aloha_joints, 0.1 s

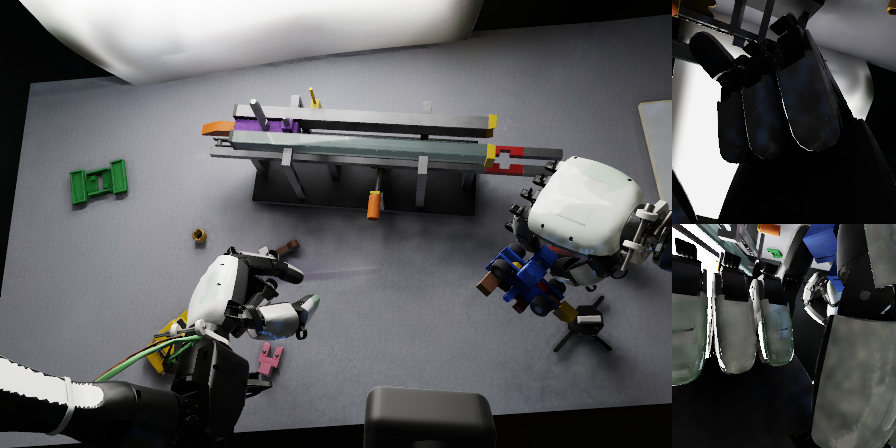R joints -26 -24 38 -75 22 9, 311 -138 175, -52 49 -70, -66 -75 -4, 21, tips 48 96 68, 50 51 73, 23 76 8, 36 74 -7, 49 74 -22. L joints 65 -39 12 -70 -75 42, 263 149 145, 52 -82 -24, 76 57 -32, 25, tips 27 -105 64, 26 -54 66, 13 -81 2, 28 -79 -10, 44 -78 -23. Camera 142 22 852, 28 12 -95, 7 -99 -11
[1.138, -0.683, 0.205, -1.219, -1.301, 0.730, 0.26, 0.027, -0.105, 0.064, 0.026, -0.054, 0.066, 0.013, -0.081, 0.002, 0.028, -0.079, -0.010, 0.044, -0.078, -0.023, -0.454, -0.426, 0.666, -1.305, 0.388, 0.165, 0.22, 0.048, 0.096, 0.068, 0.050, 0.051, 0.073, 0.023, 0.076, 0.008, 0.036, 0.074, -0.007, 0.049, 0.074, -0.022]

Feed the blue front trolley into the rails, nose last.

[1.138, -0.683, 0.205, -1.219, -1.301, 0.730, 0.32, 0.027, -0.104, 0.063, 0.026, -0.054, 0.066, 0.013, -0.081, 0.003, 0.028, -0.079, -0.010, 0.044, -0.078, -0.023, -0.382, -0.502, 0.836, -1.482, 0.581, 0.209, 0.00, 0.048, 0.097, 0.068, 0.050, 0.050, 0.073, 0.023, 0.076, 0.008, 0.036, 0.074, -0.007, 0.049, 0.074, -0.022]
